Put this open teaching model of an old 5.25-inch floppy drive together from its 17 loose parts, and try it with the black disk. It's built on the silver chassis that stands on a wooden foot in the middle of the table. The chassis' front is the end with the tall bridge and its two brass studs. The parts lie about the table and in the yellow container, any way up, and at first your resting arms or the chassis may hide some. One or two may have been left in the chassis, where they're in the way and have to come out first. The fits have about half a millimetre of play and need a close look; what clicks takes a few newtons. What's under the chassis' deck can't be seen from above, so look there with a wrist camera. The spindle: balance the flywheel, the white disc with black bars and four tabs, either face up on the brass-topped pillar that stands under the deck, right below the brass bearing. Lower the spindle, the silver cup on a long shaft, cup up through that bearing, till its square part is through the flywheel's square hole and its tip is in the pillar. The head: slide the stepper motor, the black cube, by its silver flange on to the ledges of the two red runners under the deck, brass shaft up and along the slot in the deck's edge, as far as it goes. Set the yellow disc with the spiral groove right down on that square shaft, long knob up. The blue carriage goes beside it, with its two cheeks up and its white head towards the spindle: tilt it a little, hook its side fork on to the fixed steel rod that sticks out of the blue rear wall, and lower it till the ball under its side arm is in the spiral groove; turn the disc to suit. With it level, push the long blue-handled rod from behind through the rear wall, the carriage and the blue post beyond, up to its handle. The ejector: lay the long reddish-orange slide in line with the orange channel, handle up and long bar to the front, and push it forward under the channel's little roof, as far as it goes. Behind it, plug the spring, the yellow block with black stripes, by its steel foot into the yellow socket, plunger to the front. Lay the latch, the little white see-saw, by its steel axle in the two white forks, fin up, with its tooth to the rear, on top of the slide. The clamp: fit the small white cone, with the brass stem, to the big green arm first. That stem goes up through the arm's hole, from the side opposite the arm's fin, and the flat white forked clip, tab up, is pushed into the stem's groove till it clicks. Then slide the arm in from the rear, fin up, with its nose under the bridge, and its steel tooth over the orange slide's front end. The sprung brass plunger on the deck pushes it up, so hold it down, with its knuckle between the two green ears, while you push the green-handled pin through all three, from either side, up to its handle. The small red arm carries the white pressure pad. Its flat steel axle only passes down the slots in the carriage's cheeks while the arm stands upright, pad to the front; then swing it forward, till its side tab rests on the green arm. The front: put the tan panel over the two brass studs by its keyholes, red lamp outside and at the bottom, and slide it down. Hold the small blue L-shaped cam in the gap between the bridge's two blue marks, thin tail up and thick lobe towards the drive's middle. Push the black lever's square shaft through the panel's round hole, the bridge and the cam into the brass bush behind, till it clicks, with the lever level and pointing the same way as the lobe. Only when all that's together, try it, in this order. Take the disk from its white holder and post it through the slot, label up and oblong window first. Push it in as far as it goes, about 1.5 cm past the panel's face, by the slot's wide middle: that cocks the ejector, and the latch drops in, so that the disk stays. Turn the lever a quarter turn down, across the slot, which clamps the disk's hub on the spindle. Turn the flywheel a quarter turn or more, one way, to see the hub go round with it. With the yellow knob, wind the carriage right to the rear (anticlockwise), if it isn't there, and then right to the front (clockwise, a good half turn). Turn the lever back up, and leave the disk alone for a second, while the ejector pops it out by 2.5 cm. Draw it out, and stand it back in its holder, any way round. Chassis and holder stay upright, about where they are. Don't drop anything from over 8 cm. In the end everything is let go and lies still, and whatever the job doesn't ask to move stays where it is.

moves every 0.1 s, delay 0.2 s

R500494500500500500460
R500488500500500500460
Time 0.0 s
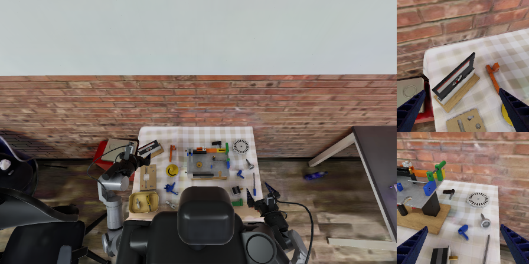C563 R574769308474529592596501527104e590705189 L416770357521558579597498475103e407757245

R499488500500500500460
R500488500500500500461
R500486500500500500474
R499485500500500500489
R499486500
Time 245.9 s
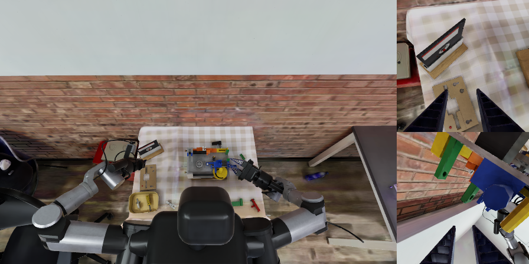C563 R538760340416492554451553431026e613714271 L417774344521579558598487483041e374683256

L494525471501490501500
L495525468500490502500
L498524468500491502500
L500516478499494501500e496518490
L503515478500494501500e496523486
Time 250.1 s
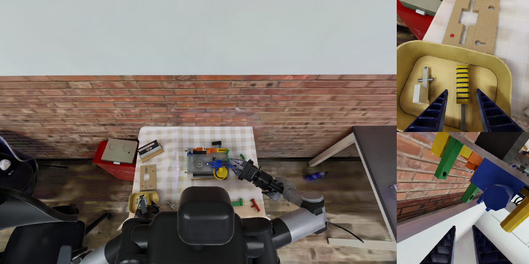C563 R538760340416492554451553431026e613714271 L422814293475571566594503533041e389734218

L499502504
L499503504
L498504505
L498502505
L499500504501500500467
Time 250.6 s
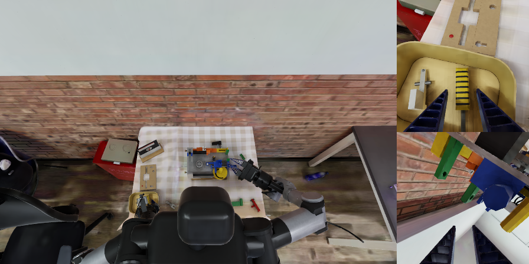C563 R538760340416492554451553431026e613714271 L421816294475571566594503533041e389735219

L500500502501500500467
L500500502500500500480
L500500501500500500491
L500500501500500500491
L500500501500500500491
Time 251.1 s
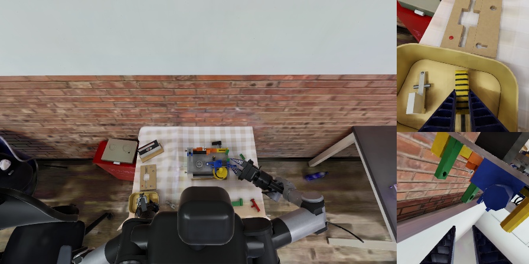C563 R538760340416492554451553431026e613714271 L421816295475571566594503533018e389735220

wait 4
L500490500
L500480500
L499475500
L500476499
L502479506500501501490
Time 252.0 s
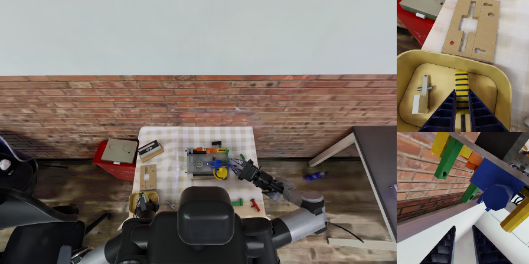C563 R538760340416492554451553431026e613714271 L421810295475571566594503533018e388734221

L505482512499502501490
L509485524498503502490
L512489532498503502490
L513489536499503502490
L512489534498504503490
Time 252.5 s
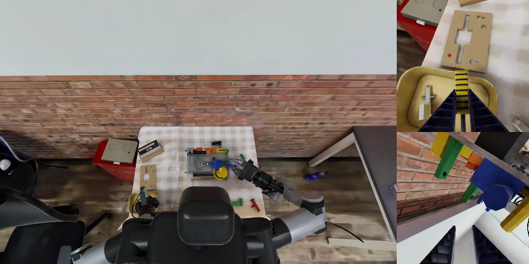C563 R538760340416492554451553431026e613714271 L424803303475573564595508529018e388736227

L512488535498504502490e513521528
L512488535498504502490e515520528
L507491523
L507491523499502502490
L510490527497504503490
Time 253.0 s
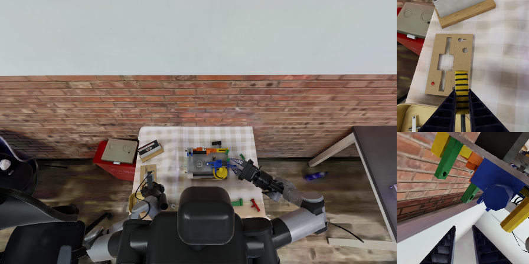C563 R538760340416492554451553431026e613714271 L430798319476575562597513522018e394747242

L511485535498505503490
L507491522499503502490
L507489522499502501490e512505522
L510488526496504502490
L511483534497505502490
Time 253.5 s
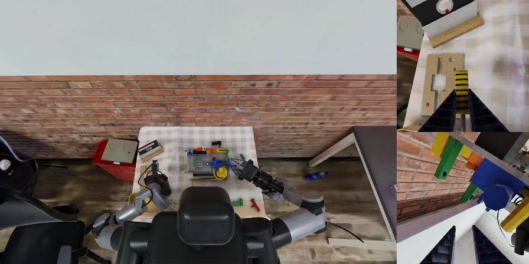C563 R538760340416492554451553431026e613714271 L435794331478578558597518513018e399749257

L506489522498503502490
L506488521498503502490
L510486524496505502490
L511480531497505502490
L506488520498503502490
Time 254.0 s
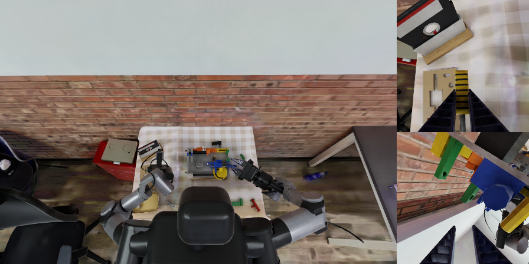C563 R538760340416492554451553431026e613714271 L440787344480581555598522503018e404747273

L509481526496506502490e504477534
L515473535492510502490e508465547
L515460544494511503490
L517461539493513502490
L519459533492514500490
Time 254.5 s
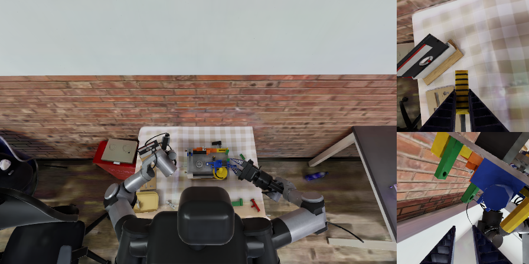C563 R538760340416492554451553431026e613714271 L447775360485586548596525485018e410735291

L519458529492514499490e512451532
L520459522493515498490e508450525
L516461517494515498490
L519467509495516496490
L521470505495516495490
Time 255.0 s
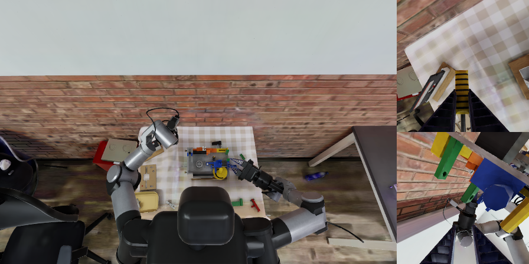C563 R538760340416492554451553431026e613714271 L457755373501593536587518453018e417715307

L523475501496516494490e504471507
L525478498497516493490e501473504
L523484496498516495490
L527489493498516493490
L532494491499516492490
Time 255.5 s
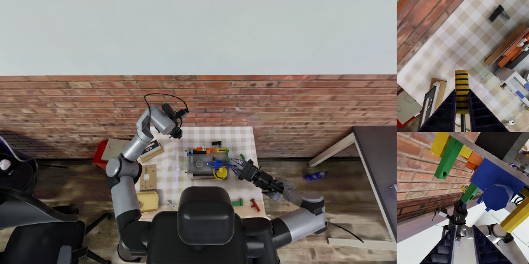C563 R538760340416492554451553431026e613714271 L471743372521594526568505427018e421703311

L533498491500515492490e501496501
L520500494500509495490e497493500
L515504496501507496490
L527507493501511494490
L526508491500510495490
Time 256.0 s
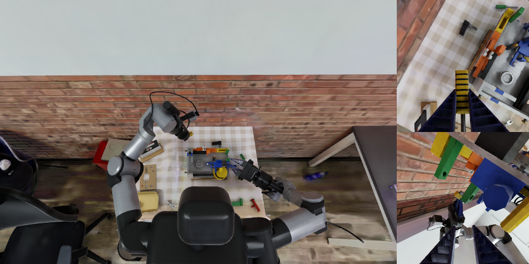C563 R538760340416492554451553431026e613714271 L485741369538590519549497413018e423703311

L524510493501509494490
L528513494501510493490
L530515491501510494490e508510500
L530516493501509494490e508511500
L529519494502509495490
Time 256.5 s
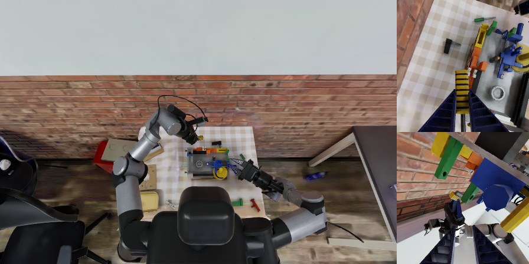C563 R538760340416492554451553431026e613714271 L501746365552585512531495405018e427708311

L530520494501508495490
L517514496501505497490
L517515497501504497490
L524518498502506495490
L529522495501507495490
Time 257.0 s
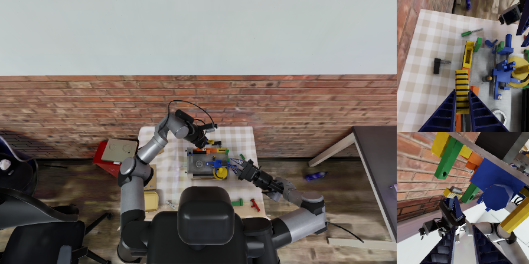C563 R538760340416492554451553431026e613714271 L514754363560579508517497402018e432713311

L516515497500504497490
L516515498501504497490
L520517499502504497490
L520518497501504497490
L513513499501503498490
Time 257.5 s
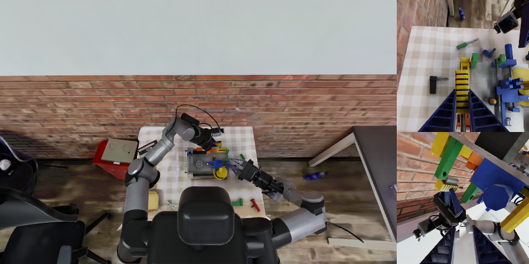C563 R538760340416492554451553431026e613714271 L526762361567575504506499400018e439718311

L510512499500501499490
L509511499500501499490
L507510499500502499490
L505509500
L504505500
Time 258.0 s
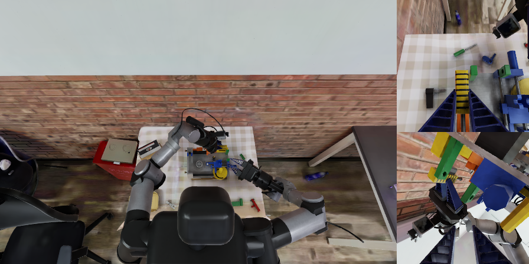C563 R538760340416492554451553431026e613714271 L532768361569572502502501400018e444720310

L501504500
L500505500
L500507500
L500509500
L499508500
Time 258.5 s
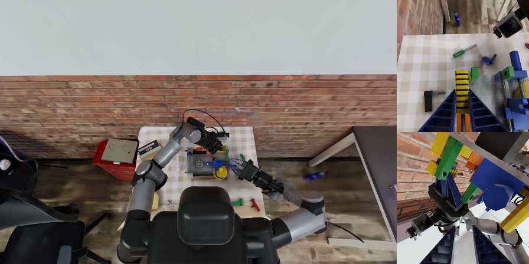C563 R538760340416492554451553431026e613714271 L533770361569572502502501400018e445721310

L499505499e495499501
L499503499e495498501
L498501502
hold
hold
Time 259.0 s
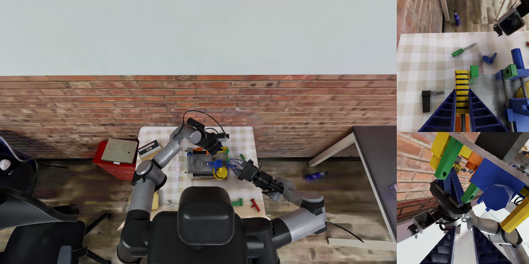C563 R538760340416492554451553431026e613714271 L533772361569572501502500400018e445721310

hold
hold
L500500500501500498490
L499501500502500497490
L498503500
L499502500
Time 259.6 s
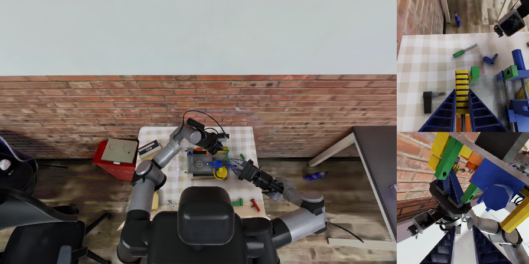C563 R538760340416492554451553431026e613714271 L533772361570571502502502400018e445722309

L500502500
L500503500
L500504500
L500505500
L500504500
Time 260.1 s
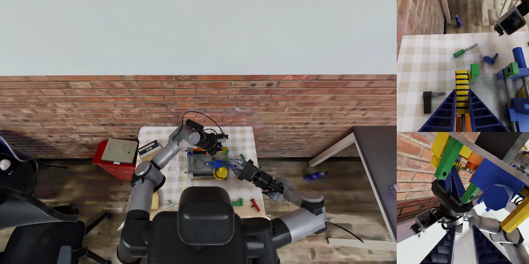C563 R538760340416492554451553431026e613714271 L533773361571571503502502400018e443723309

L500502500e498497501
hold
hold
hold
hold
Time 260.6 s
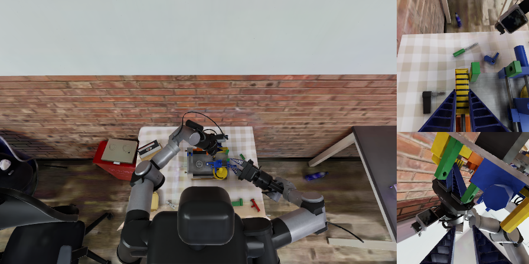C563 R538760340416492554451553431026e613714271 L533774361571571503502502400018e443722309

L500502500500500500507
L500505500
L500506500
L500505500
L500504500
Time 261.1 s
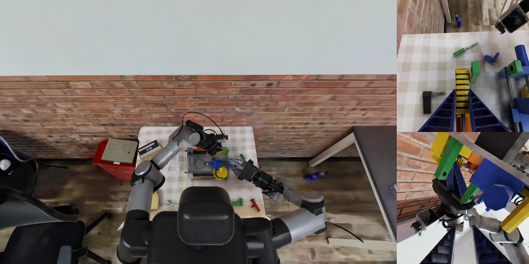C563 R538760340416492554451553431026e613714271 L533775361571571503502502400018e443723309

L500505500
L500504500
L500502500
L500502500
L500502500
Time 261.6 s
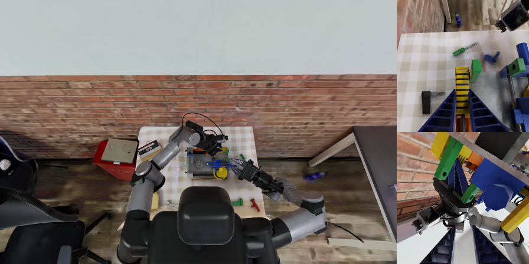C563 R538760340416492554451553431026e613714271 L533776361571570503502502400018e444723309

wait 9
L499502500500500500514
L499502500500500500509
L499501499
hold
hold
hold
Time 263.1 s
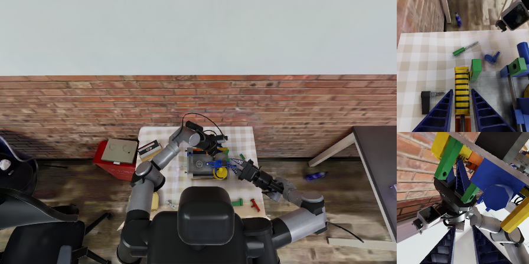C563 R538760340416492554451553431026e613714271 L533777361571570503502502400027e443723309

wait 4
L493493500
L486486500
L483482501499499500505
L482480500497497500505
L473474501494493502500
L466469501491489504500
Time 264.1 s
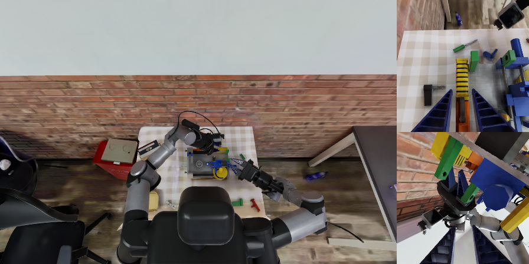C563 R538760340416492554451553431026e613714271 L526770361570571503505499400031e436721309

L463468501490488504500
L462470498490488504500
L464476497491489504500
L469480496492490504500
L476486497494492503500
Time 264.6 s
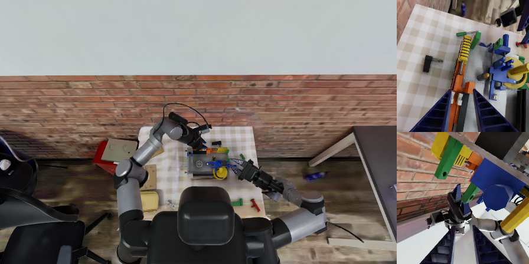C563 R538760340416492554451553431026e613714271 L506757360564577503528481406032e423714309

L475487496494492503500
L470488493492490504500
L475491495494492503500e487498496
L475494492494492503500e487500495
L471495489492490504500
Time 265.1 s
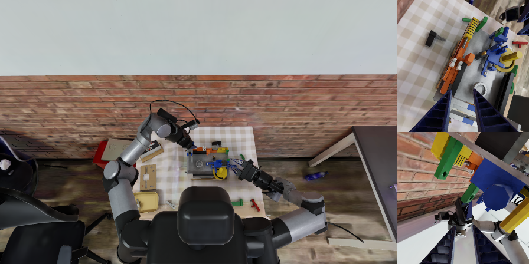C563 R538760340416492554451553431026e613714271 L491751357558581503545471415032e414709307

L475495492494492503500
L476498491493493503500
L471500488491490504500
L476500491494492503500
L477502489494493504500
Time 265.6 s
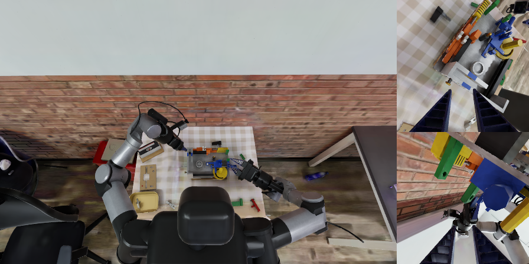C563 R538760340416492554451553431026e613714271 L477750352552585500561463430032e406708303

L472504485492490505500
L475503488494492504500e482491489
L477505487494492504500e482490488
L473508485493490505500
L476508486494492504500
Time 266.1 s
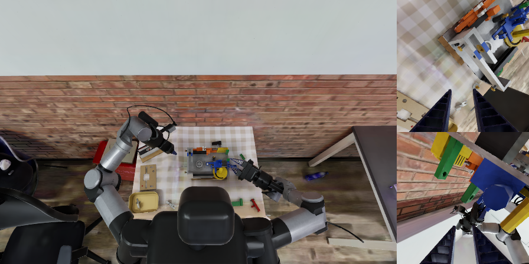C563 R538760340416492554451553431026e613714271 L464752345546589498574460446032e398705298

L477510485493492504500
L475511482492491505500
L477510484493492504500
L478512483494492504500e485491485
L476515481493491505500e485489484
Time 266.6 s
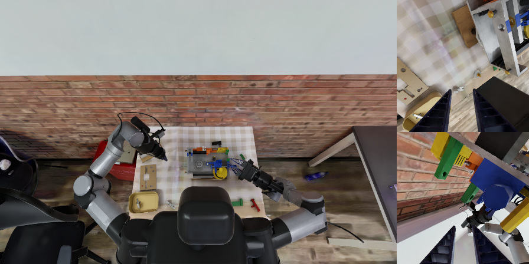C563 R538760340416492554451553431026e613714271 L451757337539592493585461464032e390703291

L476515482493491505500
L478515482494491505500
L478516480493491505500
L479517480493492505500
L479518481494492505500
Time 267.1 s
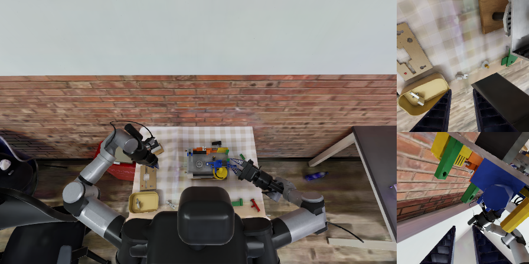C563 R538760340416492554451553431026e613714271 L438765327533594487593466484032e384700283

L479519480494492505500
L478520479493491506500
L479521479493491506500
L480522479494492505500
L480522479494492505500
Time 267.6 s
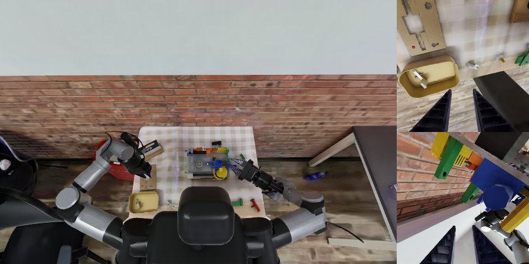C563 R538760340416492554451553431026e613714271 L427775316526595481597474504032e380699276

L488513487496495503500
L489513487496495504500
L485519483495493505500
L482524478494492505500
L489514487497495503500
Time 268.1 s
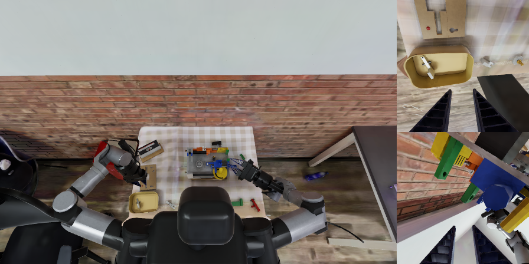C563 R538760340416492554451553431026e613714271 L419784307521594475597483518032e378699272

L489514487496495504500
L486521484495493505500
L485524480495493505500
L491515487497495503500
L493512490497496503500
